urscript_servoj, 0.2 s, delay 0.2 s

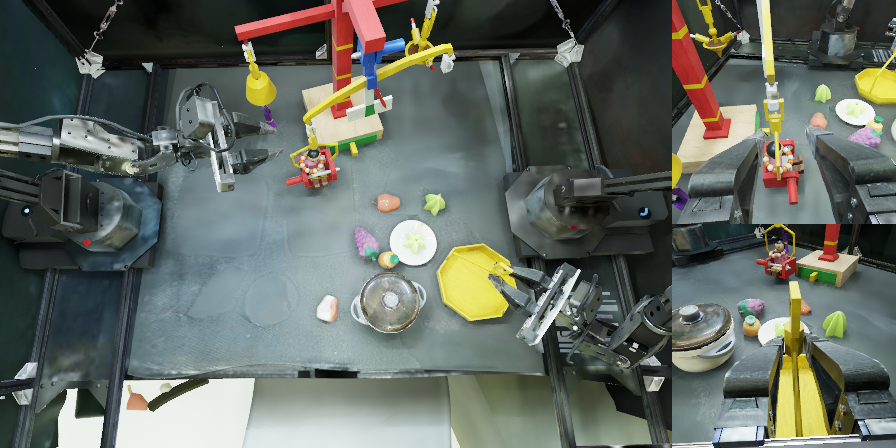R joints 88 18 47 -53 98 161, -143 -292 127, 62 78 -14, 78 -62 0, 15. L joints 9 -24 62 -16 -24 14, 82 101 218, 24 -94 -25, -97 -25 -1, 32. Camera -257 -3 828, 29 0 -96, -2 -100 0
servoj([1.5332, 0.3087, 0.8136, -0.9207, 1.7055, 2.8073]) # right
rq_move(195) # right
servoj([0.1493, -0.4251, 1.0765, -0.2845, -0.4164, 0.2509]) # left
rq_move(126) # left

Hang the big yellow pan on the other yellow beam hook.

servoj([1.5287, 0.2501, 0.8134, -0.9299, 1.7393, 2.7599]) # right
rq_move(255) # right
